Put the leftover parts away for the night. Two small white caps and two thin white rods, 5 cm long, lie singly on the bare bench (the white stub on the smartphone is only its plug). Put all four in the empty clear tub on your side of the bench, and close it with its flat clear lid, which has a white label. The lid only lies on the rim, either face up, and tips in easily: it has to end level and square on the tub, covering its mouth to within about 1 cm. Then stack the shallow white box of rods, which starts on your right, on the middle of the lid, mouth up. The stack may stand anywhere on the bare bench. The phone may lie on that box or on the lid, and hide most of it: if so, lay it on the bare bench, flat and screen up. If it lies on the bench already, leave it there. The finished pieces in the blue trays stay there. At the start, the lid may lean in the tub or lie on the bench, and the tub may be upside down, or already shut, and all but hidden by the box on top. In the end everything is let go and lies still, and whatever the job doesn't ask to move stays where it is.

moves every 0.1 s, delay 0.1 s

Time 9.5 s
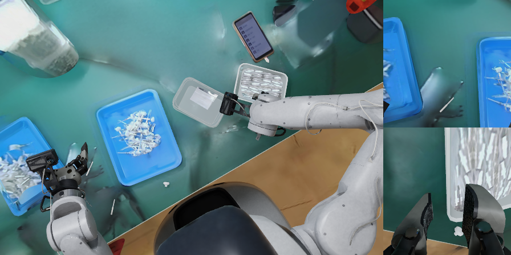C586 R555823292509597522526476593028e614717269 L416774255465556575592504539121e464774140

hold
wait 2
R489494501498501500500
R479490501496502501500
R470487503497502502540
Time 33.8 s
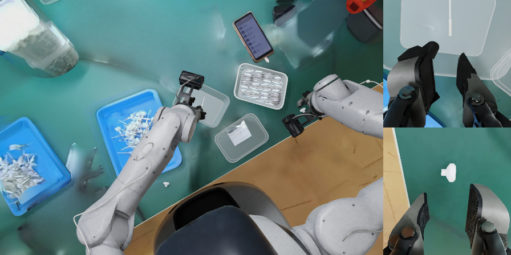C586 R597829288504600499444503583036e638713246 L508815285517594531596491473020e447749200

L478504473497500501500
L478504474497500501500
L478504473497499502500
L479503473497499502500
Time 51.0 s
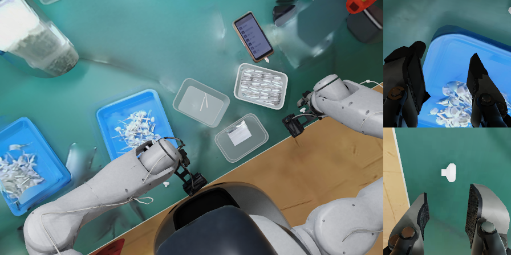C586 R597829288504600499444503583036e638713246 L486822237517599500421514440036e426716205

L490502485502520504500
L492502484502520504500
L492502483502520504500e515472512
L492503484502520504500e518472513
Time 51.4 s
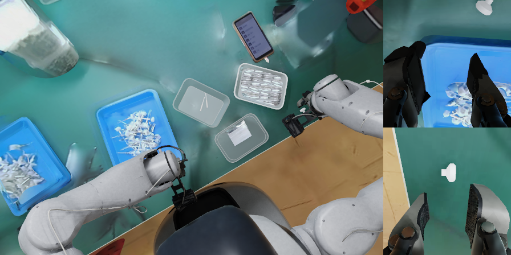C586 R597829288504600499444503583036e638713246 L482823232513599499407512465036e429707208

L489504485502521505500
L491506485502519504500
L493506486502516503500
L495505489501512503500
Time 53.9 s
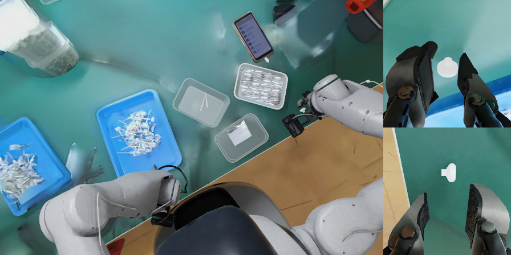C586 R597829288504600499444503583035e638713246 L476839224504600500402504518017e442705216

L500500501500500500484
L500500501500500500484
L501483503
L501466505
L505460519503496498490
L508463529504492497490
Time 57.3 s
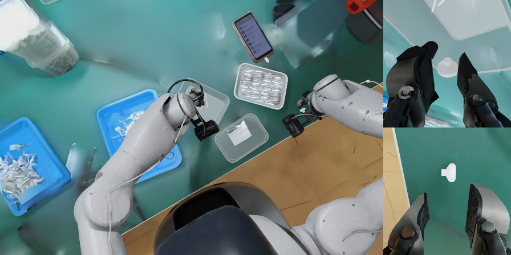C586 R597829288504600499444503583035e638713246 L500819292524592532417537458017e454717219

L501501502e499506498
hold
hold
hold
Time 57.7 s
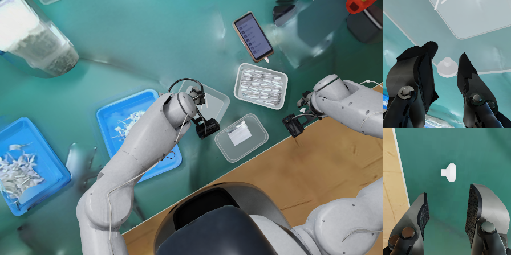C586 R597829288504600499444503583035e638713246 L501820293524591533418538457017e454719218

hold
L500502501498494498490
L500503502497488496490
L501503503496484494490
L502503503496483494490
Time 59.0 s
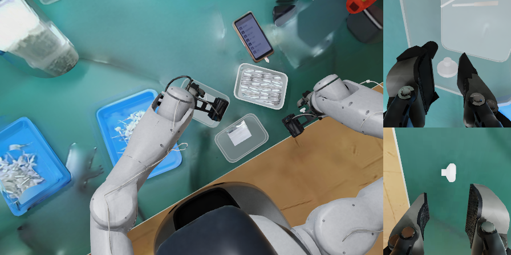C586 R597829288504600499444503583035e638713246 L504826295523591535465541416017e461732215

L504527501
L501520501
L500510501500500501514
L500503500500500501509
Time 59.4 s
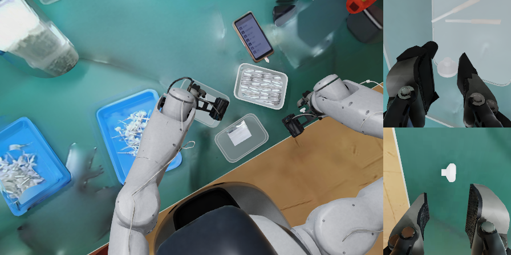C586 R597829288504600499444503583035e638713246 L505835295523591534465540416018e471736214

L500500501500500500507
hold
hold
hold
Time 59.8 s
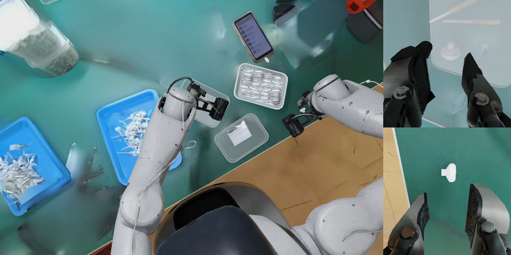C586 R597829288504600499444503583035e638713246 L505835295523591534465540415026e470735214

L499483499
L498468497
L496458499
L498459498
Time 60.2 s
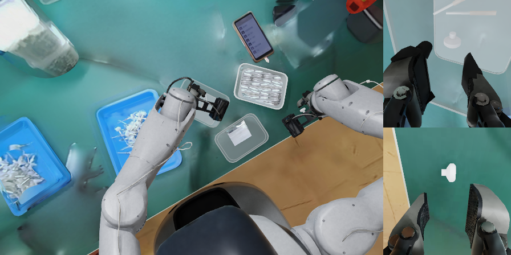C586 R597829288504600499444503583035e638713246 L504826294522592534465539415026e461732215

L499475499
L499490501
hold
hold
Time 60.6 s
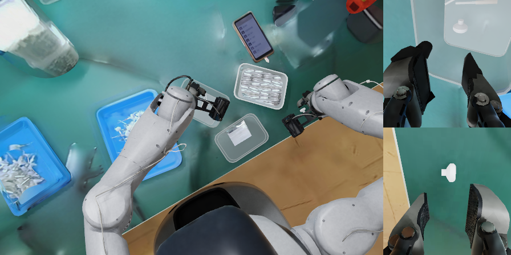C586 R597829288504600499444503583035e638714247 L504820293523591534465540416026e453729215

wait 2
R497508499 L493492497
R494516497 L486486493
R496519496 L477489490500500500540
R499519497 L473495487500500500540
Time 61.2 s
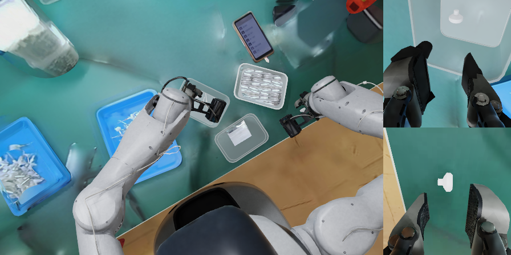C586 R595833288503600499444502583035e636714249 L499816291523591534465540416037e447727213

R500514498 L470498484500500500540e468485491
R500509497 L470498484500500500540e470482491
R500504498500499500464 L467499484500501501540
R500502499500499500464 L469499484500500500538
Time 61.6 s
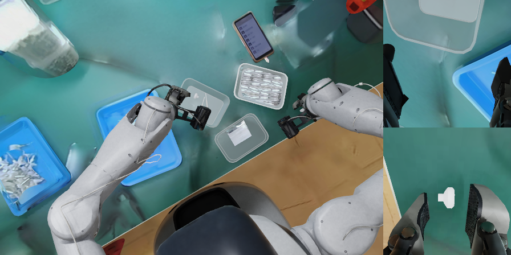C586 R595837288504600499444503583022e635715251 L487816284523591534465540416099e435723209

R496486499500500500477 L470499484500500501522
R492472499499500500486 L471498485500500501509
R491476503501500501486 L482499491e487486494
R483481505501500501486 L481499491e488485494
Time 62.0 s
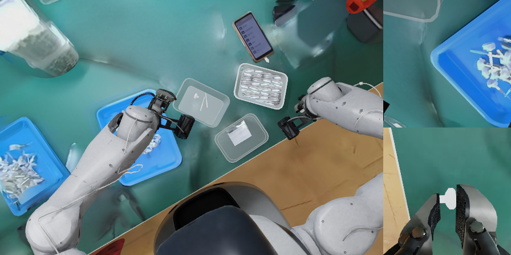C586 R593830287504600499443503582014e636714249 L476815279523591534465540415120e426720204

R475481501 L477499487
R477485503 L479500490
R476489503 L480500489
R473491502 L476498487
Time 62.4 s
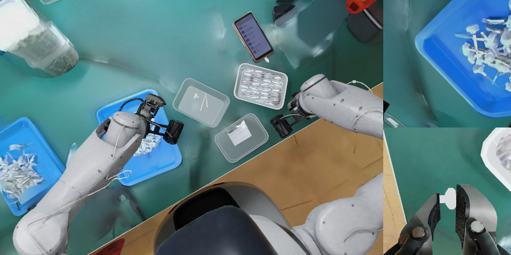C586 R586825287504600498444504583014e635714250 L469815274523591534464540416120e420716200

R464491502 L468499484
R464493502 L469499484
R463494502 L470499484
R464494503 L469499484
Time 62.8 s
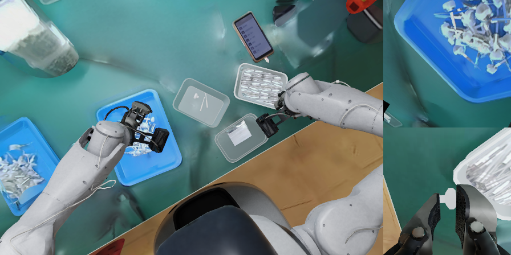C586 R572822287504600498444504583014e630715256 L457814268522591534465540415120e414713193

R464494502 L469499484
R464494502 L469499484
R464494502 L470499484
R464494503 L470499484
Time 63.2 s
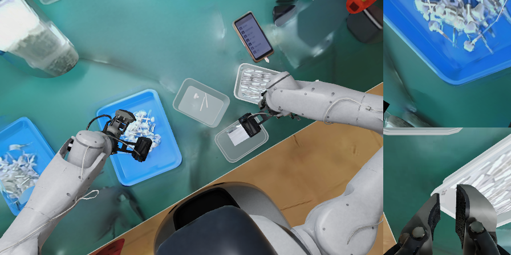C586 R561820287504600498444504583014e623716263 L446814262522591534465540415120e409710186

R464494503 L471499484
R464494503 L471498485
R464495502 L483499491
R464495502 L494500497
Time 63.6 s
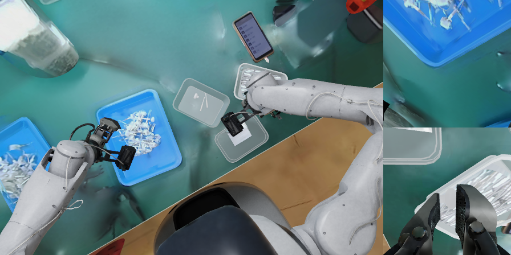C586 R545818288504600498444504583014e613717270 L435813256522592534465540415120e405708179

R464496502
R464497503
R464498502
R465499501e472509509
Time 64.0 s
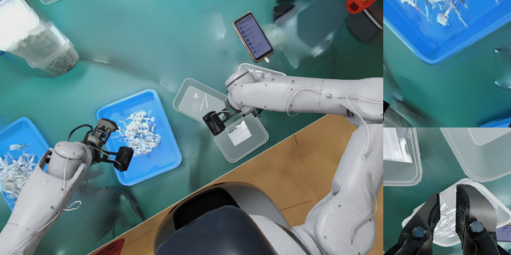C586 R532817288504600498444504583014e602718275 L435813256522591534465540415120e405708179

R478500500e483508504
R481501499
R481501500
R479500500
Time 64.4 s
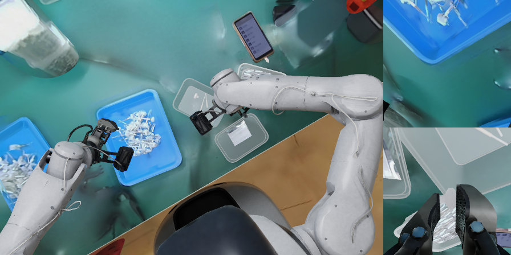C586 R523817289504600498444503582014e595720277 L435813256522591534465540415120e405708179

R486500500
R489500500
R490500500
R490500500
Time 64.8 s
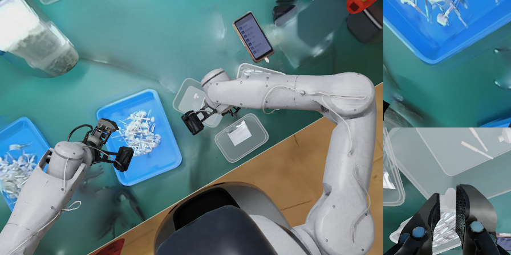C586 R518817289504600499443503582014e590720278 L435813256522591534465540415120e405708179

R491500500
R492501500
R492501500
R493500499
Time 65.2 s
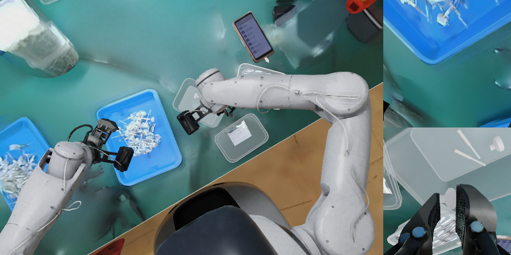C586 R515817289504600499443503582014e587721278 L435813256522591534465540415120e405708179

R494500499
R497500500
hold
hold
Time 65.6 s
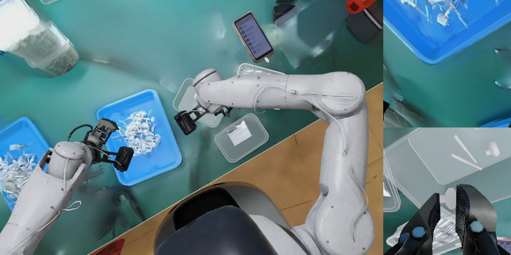C586 R514817289504600499443503582014e586721278 L435813256522591534465540415120e405708179

hold
R500510500
R500520499
R501527498
R501528498
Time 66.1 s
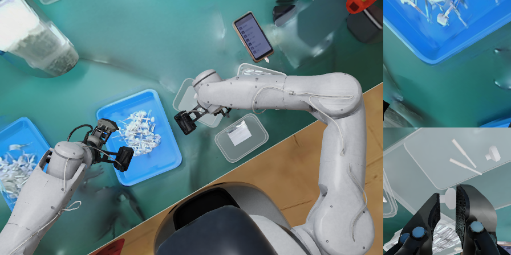C586 R514823289503600499443503582014e584724278 L435813256522591534465540415120e405708179

R501528498
R501528498
R501521498
R501514498
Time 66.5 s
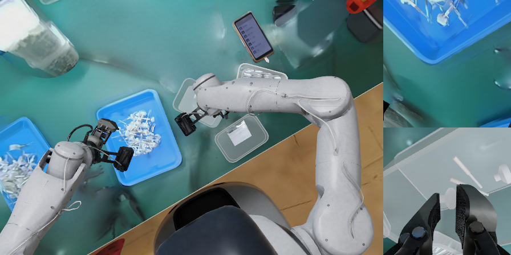C586 R514833289504600499443503582014e582728277 L435813256522591534465540415120e405708179

R500507499501500500514
R500503499501500500509
R500501499500500500507
hold
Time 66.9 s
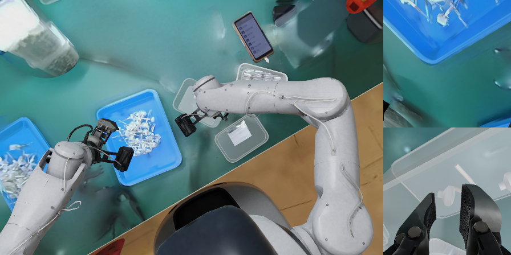C586 R514834289504600499444503583022e581730277 L435813256522591534465540415120e405708179

hold
hold
R500491499
R500481499
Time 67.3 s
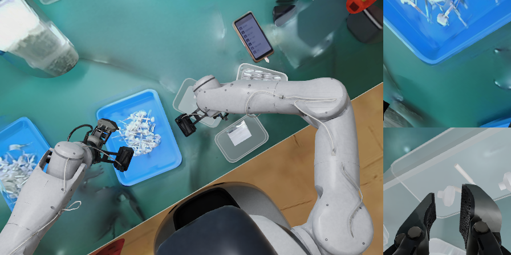C586 R514834288504600499444503583022e582729277 L435813256522591534465540415120e405708179

R500468502e513491502
R499460503e515488502
R498465502
R498472503
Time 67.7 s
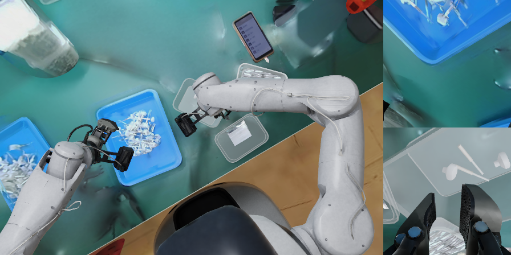C586 R514821288504600499444503583022e585726278 L435813256522591534465540415120e405708179

R500485503
R500493503
R500498501
hold
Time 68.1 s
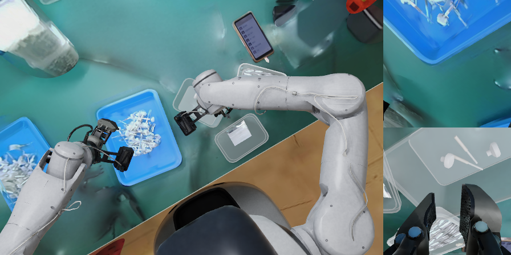C586 R514817289504600499444503583022e588723278 L435813256522591534465540415120e405708179

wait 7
R510500492
R519500484
R526502479500501499540
R528502478500501499540
R528503477499500499540
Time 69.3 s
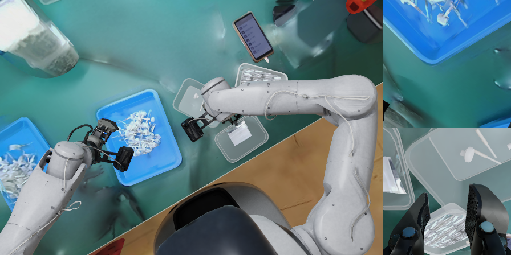C586 R522817281504600500444502583054e595723276 L435813256522591534465540415120e405708179

R528503477499500500540
R528504477500501500540e528505488
R528505476499501499540e528506487
R527508476499501499524
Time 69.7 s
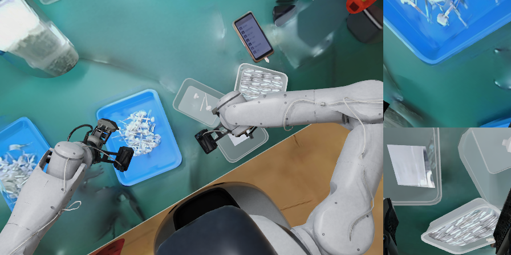C586 R532817273504600499444503583109e605723273 L435813256522591534465540415120e405708179

R525511478499501500511
R517508484
R513512489
R510516492
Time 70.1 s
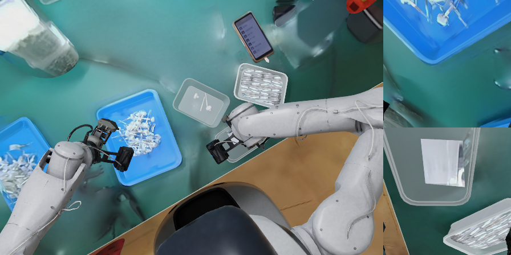C586 R538821267504600499444502583119e611724269 L435813256522591534465540415120e405708179

R512518489
R508511493
R505510496
R503511498
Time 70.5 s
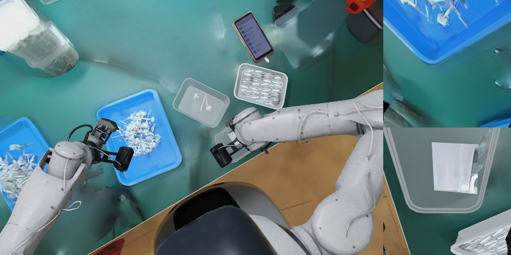C586 R541825265504600499445503583119e612726269 L435813256522591534465540415120e405708179

R503511497
R502510497
R501509497
R501509497
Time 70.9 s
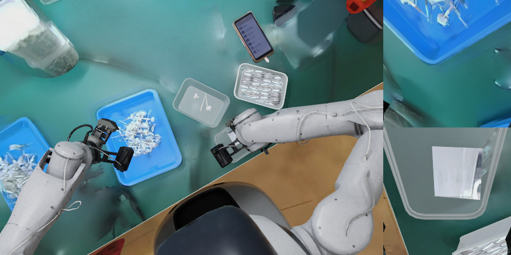C586 R542829264504600499445503583119e612727268 L435813256522591534465540415120e405708179

R501509498
R502507498
R502504498
R501502498
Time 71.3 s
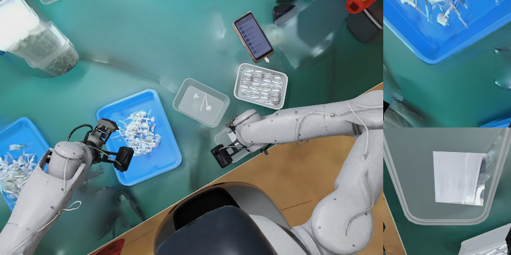C586 R542831264504600499445503583119e611728269 L435813256522591534465540415120e405708179

R500502499
R500502499
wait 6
R501509499
R501518499
R502521498
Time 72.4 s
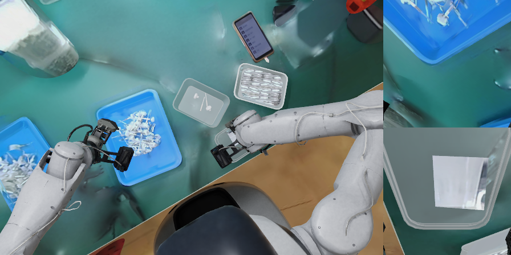C586 R542834264504600499445503583119e610729269 L435813256522591534465540415120e405708179

R501519498
R500513499
R500508499
R500503500
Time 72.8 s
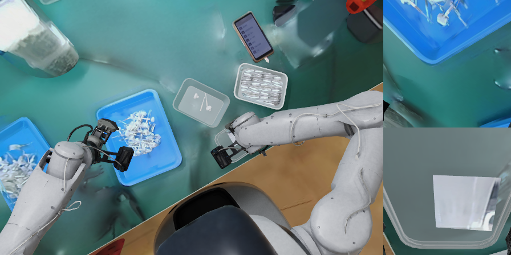C586 R542840264504600499445503583119e608732269 L435813256522591534465540415120e405708179

hold
R500500500500500500470
R500500500500500500470
R500500500500500500478
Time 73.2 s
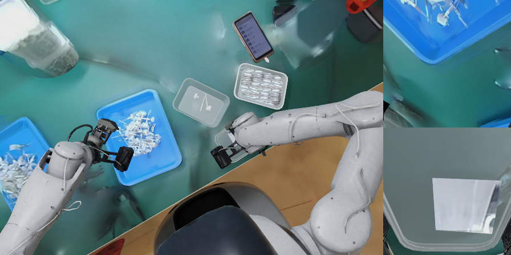C586 R542840264504600499445503583112e608731269 L435813256522591534465540415120e405708179

R500500500500500500478
R500500500500500500478
R500488500
R500476500
R498462503501501501490
R496455505501502501490
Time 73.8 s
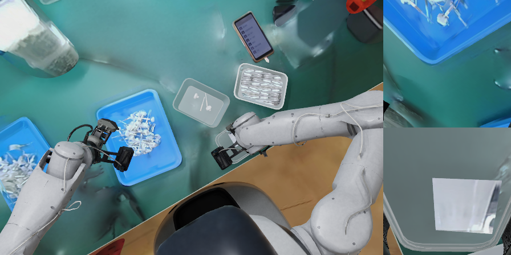C586 R543833263505600498445504584112e610729269 L435813256522591534465540415120e405708179

R493461508501505501490
R490470511501507501490e504496499
R493484508501505500490e502501499
R497494503
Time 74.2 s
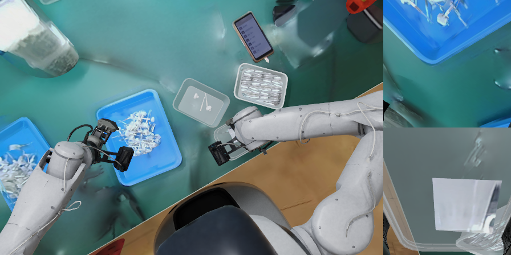C586 R540821266504600499451503587112e613725268 L435813256522591534465540415120e405708179

hold
hold
hold
R495496504500504500490
R490493508500508500490
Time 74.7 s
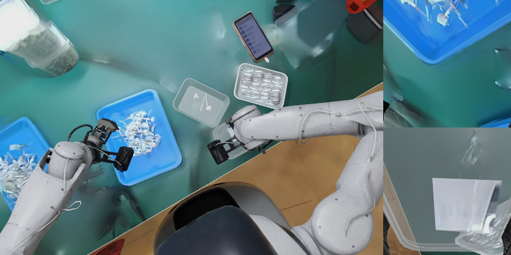C586 R540820266504600498454504589112e612726268 L435813256522591534465540415120e405708179

R483494515501513500490
R478496519501516501490
R476497520501517501490
R477497520501518500490
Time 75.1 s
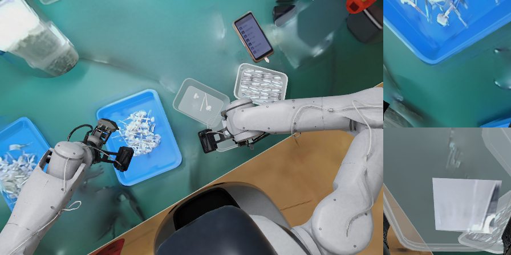C586 R532819272504600497474503597112e607727271 L435813256522591534465540415120e405708179

R476497520501518500490
R476497519501518500490
R476498519500517500490
R476498518500517500490
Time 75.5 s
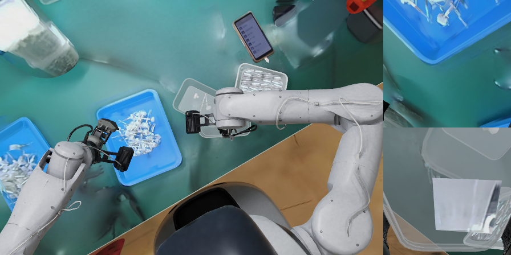C586 R523818280503600497501503600111e598729273 L435813256522591534465540415120e405708179

R476498519501518500490
R477498517501517501490e477498507
R486499510500510501490e484494506
R488498511501508500490
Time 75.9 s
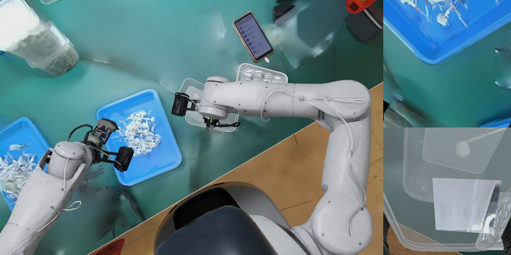C586 R515817286502600497522503597111e591730275 L435813256522591534465540415120e405708179

R488498512501510500490
R486498511500509500490
R490498508500507500490
R492499506500506500490
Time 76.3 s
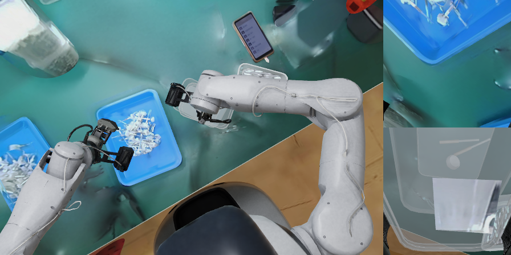C586 R511817291502600497535502594111e586729276 L435813256522591534465540415120e405708179

R493499505500505500490e491493503
R493499505500505500490e490492504
R494498508501504500490
R494498507501504500490
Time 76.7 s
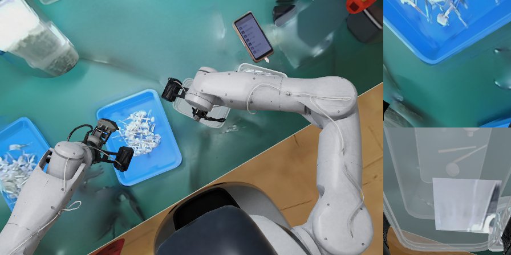C586 R509817292502600496541503591111e583728277 L435813256522591534465540415120e405708179

R494499506501505500490
R495499504
R498499502
Re498494502
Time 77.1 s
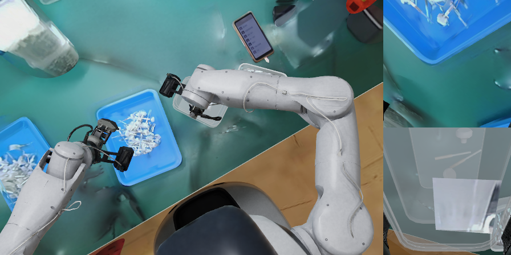C586 R508817294502600497545502589111e581728277 L435813256522591534465540415120e405708179

Re498494502
R499498502
R499499501
hold
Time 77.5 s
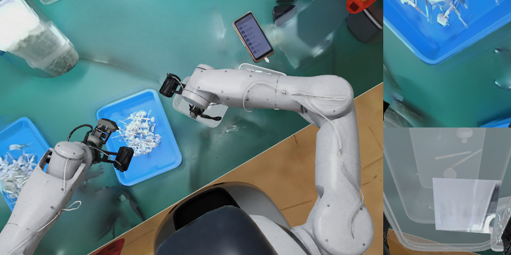C586 R508817294502600497545502589111e581727277 L435813256522591534465540415120e405708179

hold
R498507502
R497514503500499501490
R499517501
R500515500
R500510499
